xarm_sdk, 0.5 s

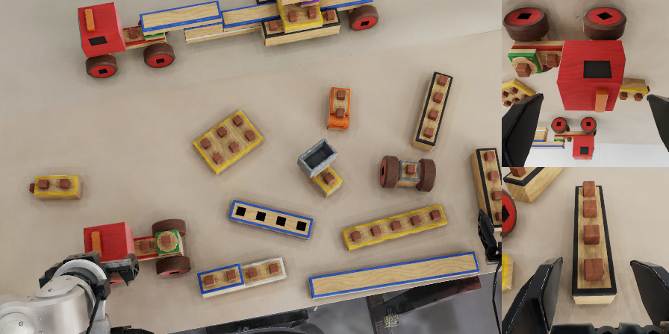R 250 -383 34, 87 -4 -49, -4 -100 0, 55. L 216 199 142, 39 -2 -92, -2 100 -3, 79. Camera 70 17 929, 31 -3 -95, -10 -100 0
right.set_servo_cartesian([250.4, -383.3, 34.1, -179.5, -60.6, -3.0])
right.set_gripper_position(577)
left.set_servo_cartesian([215.7, 199.4, 142.3, -178.2, 23.2, -178.2])
left.set_gripper_position(838)

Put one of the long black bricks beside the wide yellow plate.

right.set_servo_cartesian([259.0, -381.1, 29.5, -180.1, -60.5, -2.5])
right.set_gripper_position(586)
left.set_servo_cartesian([215.6, 199.3, 142.4, -178.1, 23.2, -178.1])
left.set_gripper_position(839)
